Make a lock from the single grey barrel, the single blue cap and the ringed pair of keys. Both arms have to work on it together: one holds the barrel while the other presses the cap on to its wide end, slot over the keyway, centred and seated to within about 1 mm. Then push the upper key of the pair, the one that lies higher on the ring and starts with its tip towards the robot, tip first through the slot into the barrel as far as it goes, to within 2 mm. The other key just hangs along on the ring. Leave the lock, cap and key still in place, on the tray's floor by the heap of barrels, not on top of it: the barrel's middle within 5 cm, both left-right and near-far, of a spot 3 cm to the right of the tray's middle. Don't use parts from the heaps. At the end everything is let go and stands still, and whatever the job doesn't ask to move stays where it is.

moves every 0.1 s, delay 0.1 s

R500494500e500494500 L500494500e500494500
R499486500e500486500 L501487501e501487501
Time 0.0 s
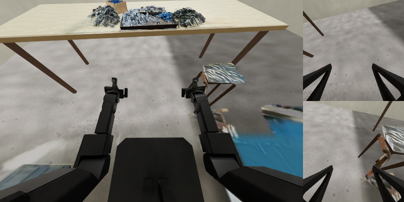C560 R570629350508553584599484501100e578606233 L436627349490552585599516501099e430606231

R499480500e500480500 L501480501e501480501
R500473500e500474500 L501475500e501474500
R500469500e501469500 L501470500e501470500
R500465500e501465500 L501466500e501466501
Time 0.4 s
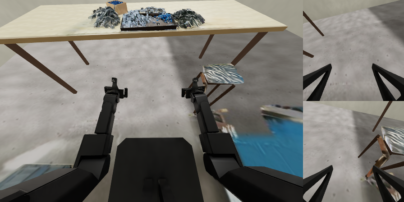C560 R572631353508553584599484501100e580608235 L438630351490553584599516502099e433608234

R499462501e500462500 L501461501e501462501
R499458501e500458500 L501458501e501458500
R499457501e500454500 L500459501e501454500
R499456502e499450500 L501459501e502450500
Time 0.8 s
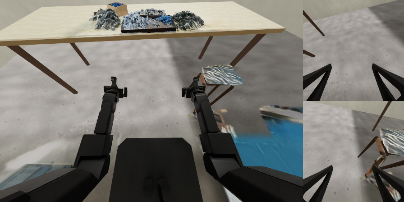C561 R574623350509554584599484500100e582602233 L440621349490553584599517502099e433602232

R499457502e498446500 L502459501e503447499
R498456502e496443500 L502458502e505443499
R499455503e496439500 L502458502e505439499
R499454503e494435500 L502457503e506436499
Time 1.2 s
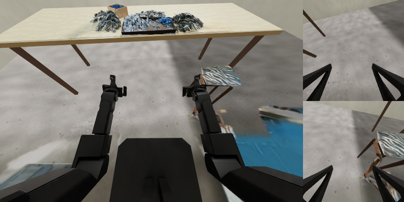C561 R573623347509555583599484500100e582606231 L439622347490554584599516501099e431606230

R499461504e493439499 L502463504e507439499
R498467504e492442499 L502469504e509442499
R499466504e492438499 L502468503e510439499
R498469503e492441499 L502471503e510442499
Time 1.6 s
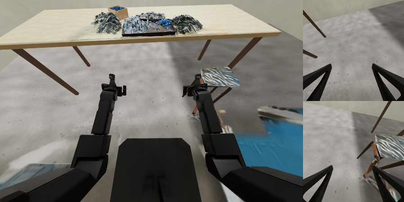C560 R569625353508554584599484501100e579609237 L435624352489553584599517502099e427609235

R498465504e492437499 L502467503e510438499
R499469503e492440499 L501471503e510441499
R499464504e492436499 L502466503e510437499
R499468504e492439499 L501469503e509440499
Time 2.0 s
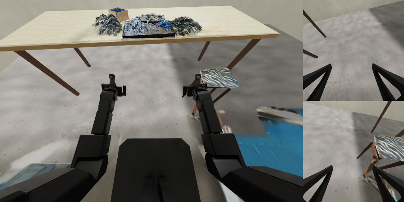C560 R572621350510554583599484498100e579604234 L437619352491553584599517500099e427604235

R499470504e492442499 L502472504e510443499
R499466504e491438499 L502468503e510439498
R499469503e492441499 L502471502e510442499
R499465504e492437499 L502467503e510438499
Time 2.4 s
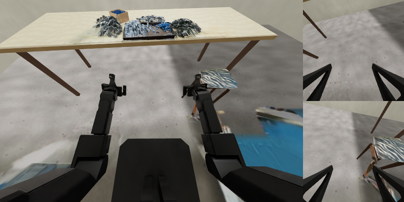C560 R572619351508554584599484501100e582603235 L438617350489553584599517502099e430603233

R499468504e491440499 L502471503e510441499
R499464504e491436499 L502466503e510437499
R500467504e492439499 L502470503e510440499
R500470504e491442499 L502472504e510443499
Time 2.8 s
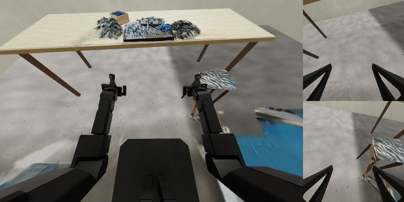C561 R572622346508555583599484501100e582606229 L437620344489553584599517502099e430606228

R500466504e491438499 L502469503e510439499
R500469503e492441499 L501472503e509441499
R500465504e491437499 L502468503e510438499
R500468503e491440499 L502471503e510441499
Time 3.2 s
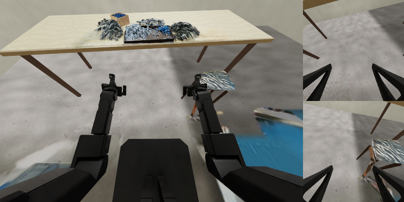C560 R573623351508554584599484501100e583607234 L438621349489553584599517502099e431607232

R500464504e491436499 L502467503e510437499
R500468504e491439499 L501470503e510440499
R500470504e491442499 L502473503e510443499
R500466504e491438499 L501469503e510439499
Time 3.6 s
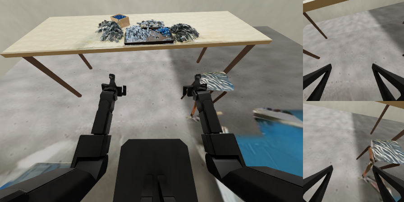C560 R572622350508554584599484501100e583606234 L438620349489553584599517502099e431606232

R500470503e492441499 L501472502e509442499
R500465504e491437499 L501468503e510438499
R500468503e491440499 L502471503e510441499
R500464504e492436499 L502467503e510437499
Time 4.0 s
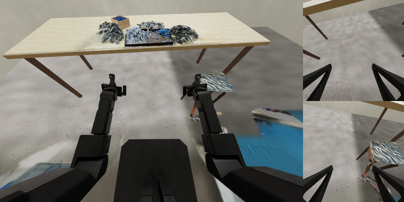C560 R569622352508554584599484501100e580605235 L435620350489553584599517502099e428605233

R500467504e491439499 L502470503e510440499
R500470504e491442499 L502473503e510443499
R500466504e491438499 L502469503e510439499
R500469503e491441499 L501472502e510442499
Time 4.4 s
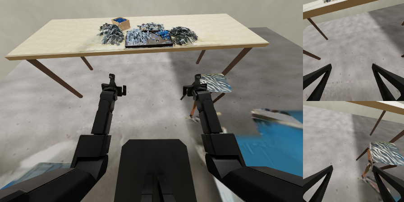C560 R573621350508554584599484500100e582605233 L438619349490553584599517501099e430605232

R500465504e491437499 L502468503e510438499
R500468503e491440499 L501471503e510441499
R500464504e491436499 L502467503e510437499
R500468504e491439499 L501470503e510440499
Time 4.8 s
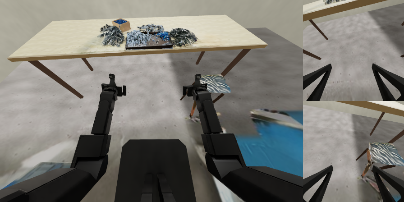C560 R575621349508554584599484501100e585605233 L441619348489553584599517502099e434605231

R500470504e491442499 L502472503e510443499
R500466504e491438499 L501469503e510439499
R500469503e491441499 L501472503e510442499
R500465504e491437499 L501468503e510438499
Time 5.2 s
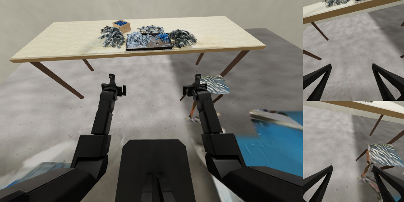C561 R573624352509554584599484500100e582608236 L438622352490553584599517501099e430608236

R500468503e492440499 L501471503e509441499
R500464504e491436499 L501467503e510437499
R500468504e491439499 L502470503e510440499
R500470504e491442499 L502473503e510443499
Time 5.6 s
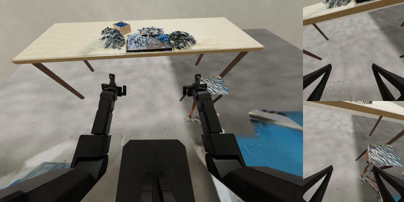C560 R571623349508554584599484501100e581607233 L436621348489553584599517502099e429607231

R500466504e491438499 L502469503e510439499
R500469503e491441499 L502472502e510442499
R500465504e491437499 L502468503e510438499
R500468503e491440499 L501472503e509441499
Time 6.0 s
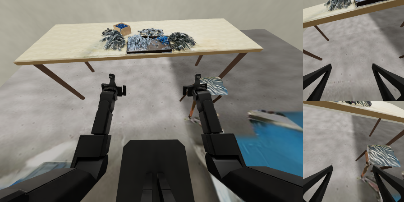C560 R572621350508554584599484501100e582605234 L438619349489553584599517502099e431605232

R500464504e491436499 L502467503e510437499
R500468504e491439499 L502470503e510440499
R500470504e491442499 L502473503e510443499
R500466504e491438499 L502469503e510439499
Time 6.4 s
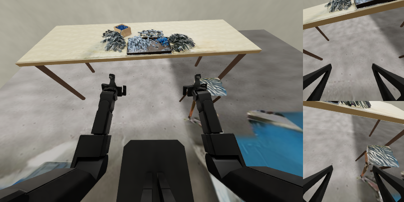C561 R571623351508554584599484501100e581607234 L437621350490553584599517502099e429607233

R500469503e491441499 L501472503e509441499
R500465504e491437499 L502468503e510438499
R500468503e491440499 L502471503e510441499
R500464504e491436499 L502467503e510437499
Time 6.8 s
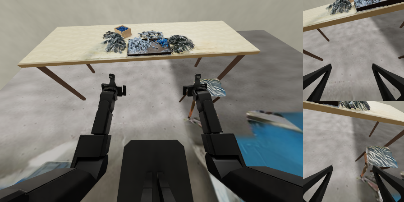C561 R571623344509554584599484500100e580607228 L436621344490553584599517501099e428607227

R500467504e491439499 L501470503e510440499
R500470504e491442499 L502473503e510443499
R500466504e491438499 L502469503e510439499
R500469503e491441499 L501472502e510442499
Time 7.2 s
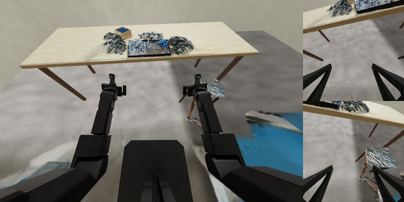C560 R570623351508554584599484501100e579607235 L435621350490553584599517502099e428607234

R500465503e491437499 L502468503e510438499
R500468503e491440499 L501471503e510441499
R500464504e491436499 L502467503e510437499
R500468504e491439499 L501470503e510440499
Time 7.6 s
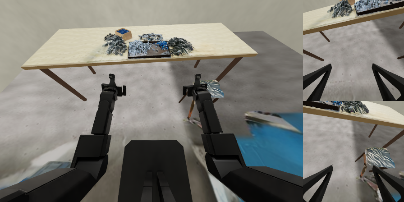C561 R573622350508554584599484501100e583605233 L438620348489553584599517502099e431605231

R500470504e491442499 L502472504e510443499
R500466504e491438499 L502469503e510439499
R500469503e491441499 L501472503e509441499
R500465504e491437499 L502468503e510438499
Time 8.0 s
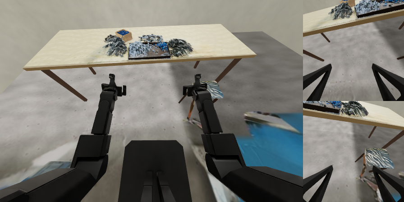C560 R571620353509554584599484500100e580604236 L436618353490553584599517501099e428604236

R500468503e491440499 L502471503e510441499
R500464504e491436499 L502467503e510437499
R500468504e491439499 L501470503e510440499
R500470504e491442499 L502473503e510443499
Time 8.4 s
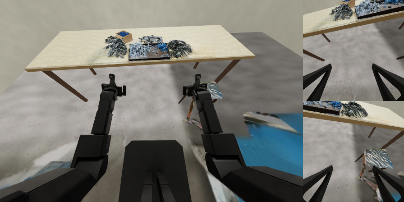C560 R575621351507554584599484502100e586605235 L440619348489553584599517503099e434605232

R500466504e491438499 L501469503e510439499
R500470503e491441499 L501472502e509442499
R500465504e491437499 L502468503e510438499
R500468503e491440499 L502472503e510441499
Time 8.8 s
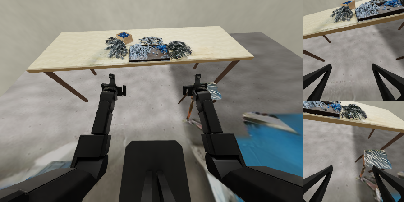C561 R573623351508554584599484501100e583607235 L438621350489553584599517502099e431607233

R500464504e491436499 L502467503e510437499
R500468504e492439499 L502470503e510440499
R500470504e491442499 L502473503e510443499
R500467504e491439499 L502470503e510440499
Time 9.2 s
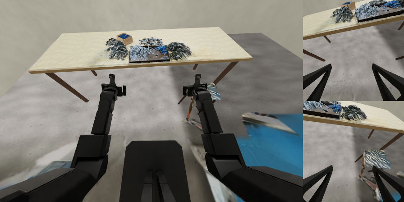C561 R572623349509554584599484500100e581607232 L438621349490553584599517501099e429607232

R500470503e491442499 L501473502e509442499
R500473503e491445499 L502476503e509446498
R499477503e491448499 L502479502e510449499
R500480502e492451499 L502483502e509452499
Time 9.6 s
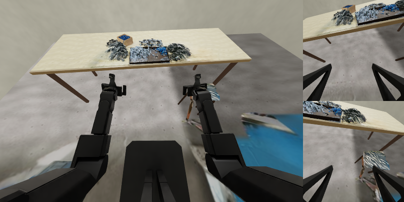C560 R571621353508553584599484501100e581605236 L437619351490552585599517502099e429605234

R500481502e493454499 L500484501e508454499
R500481502e492457499 L501485501e508457499
R500481502e493460499 L502484501e508460499
R500481501e493463499 L502483501e508463499
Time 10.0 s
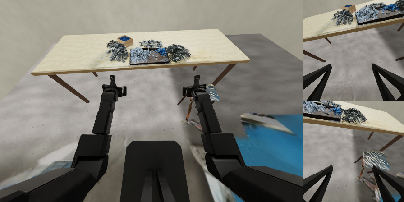C560 R572623351507554584599484502100e582604234 L438622349490552585599516502099e431604232

R500481501e494465499 L500483500e506466498
R500482501e495468499 L499482500e505468499
R500483500e496471500 L498483500e503471499
R500483500e497473499 L499484500e503474499
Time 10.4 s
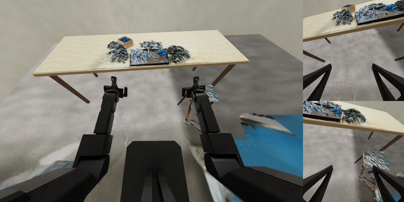C561 R576630349508553584599484500100e584609232 L442629349491552585599516501099e435609232

R500483500e498476500 L499484499e502476499
R500483500e499479500 L500484499e501479499
R499484500e499482500 L500484499e500482499
R500486500e499485500 L500487500e500485499
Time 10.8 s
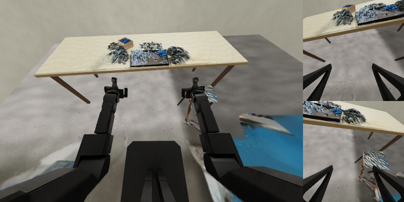C562 R569626347509554584599484500100e576604229 L435625347491553584599516501099e428604229

R499489500e499488500 L500490500e500488499
R500492500e499491500 L500493499
R499495500 L500496499
R499497501
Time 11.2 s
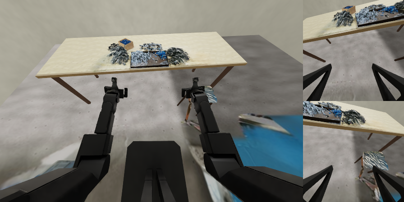C561 R571630346507554584599484502100e580608229 L437629344489553584599516503099e432608227

R499499501
hold
R499490501501500500477 L500492500501500500477
R499482500501500500478 L500484500501500500477
R499473502502500500466 L500476501502500500466
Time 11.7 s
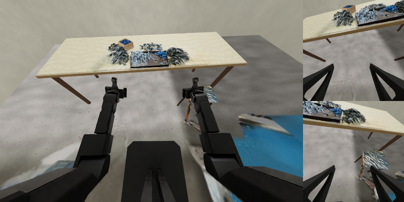C561 R571629346507555583599484502075e580608229 L436628344489554583599516503074e432608227

R500470503503499500479 L500473501502500500480
R500470503503499500467 L499473502502501500467
R501471502503500500480 L499471503503501500480
R502480502503500500490 L498477504503500501490
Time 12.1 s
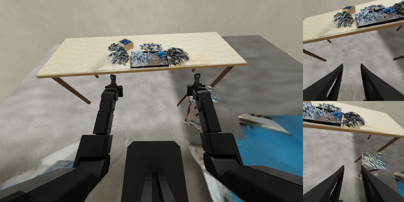C561 R570621346507555583599484502030e579608230 L437622343489555583599516502029e431608227

R502488502 L497484505503500501500
R502495501 L497491504
R502496501 L497492503
R502495501 L497492503
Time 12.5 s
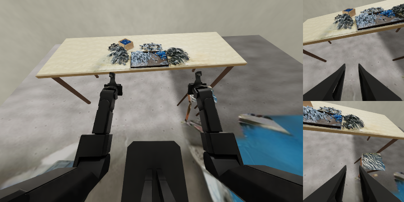C561 R570619346507554584599484502031e580608230 L438619343489554584599516502031e431608227

R502495501 L497492503
R503496501 L498493503
R502497501 L500496501
R501498500 L500498500
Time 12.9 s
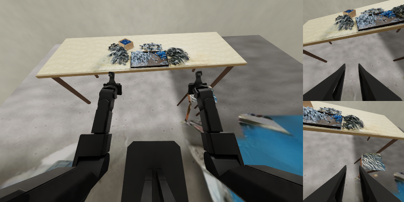C561 R570618346507554584599484502031e580607230 L437618344489553584599517502031e431607228

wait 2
B505499502
B510497502
B515496502
B518495502
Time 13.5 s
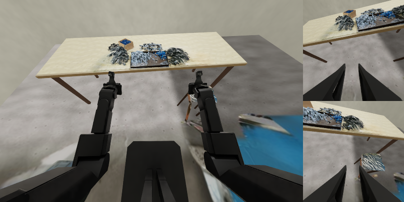C561 R570618347507553584599484502031e580607232 L437618345489553584599517503031e431607229

B520494503
B520494503
B520494502
B520494502
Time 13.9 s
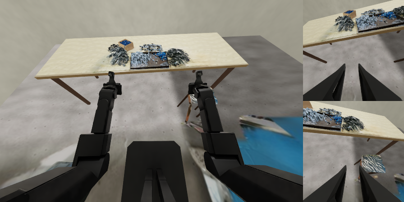C560 R572616352508553584599484501031e581605235 L438616350489553584599517502031e432605234

B520494502
B520494502
B520494503
B520494502
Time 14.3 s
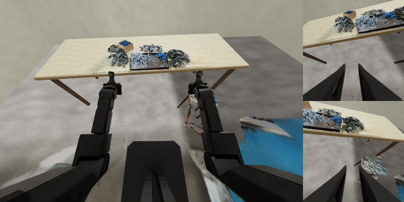C560 R572617352508553584599484501031e581606236 L439617350489553584599517502031e432606234

B520494502
B520494502
B520494502
B520494503
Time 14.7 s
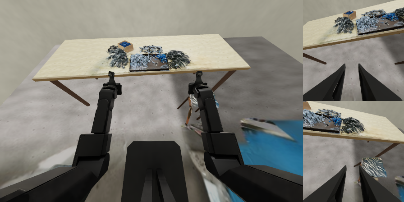C560 R572617352509553584599484500031e580606236 L438616352490553584599517501031e430606236

B521494503
B521494503
B521494502
B520494502
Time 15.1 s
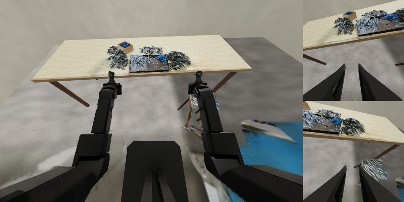C560 R575617356508553584599484501031e584606240 L441617355489553584599517502031e435606238

B520494502
B520494503
B520494503
B520494502
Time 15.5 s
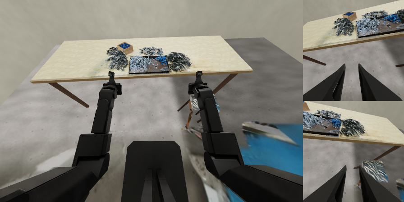C561 R571613355508553584599484501031e580603239 L437613353489553584599517502031e430603237

B520494502
B520494502
B520494502
B520494502
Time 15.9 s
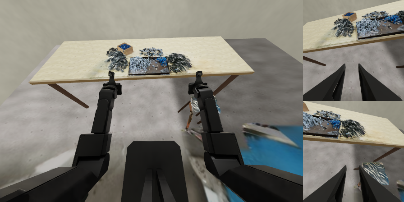C560 R573616357508553584599484501031e581605241 L439615356490553584599517502031e432605239

B520494503
B520494503
B520494503
B520494502
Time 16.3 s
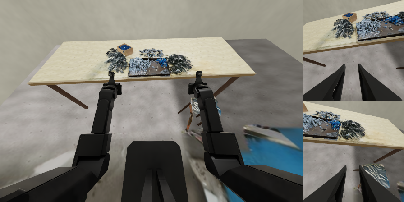C559 R575614354508553584599484501031e583603237 L441614353490553584599517501031e434604236

B520494502
B520494502
B520494502
B520494502
